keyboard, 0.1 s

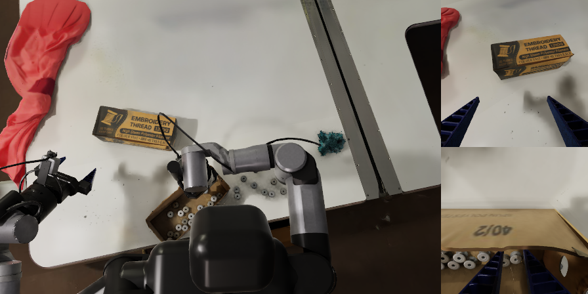R -47 1174 202, 1 100 0, 74 -1 68, 31. L -431 999 248, 27 60 75, 94 1 -35, 103. Camera 1221, 1 96 29, 100 -1 0

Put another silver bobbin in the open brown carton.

R> d4 r21 s1
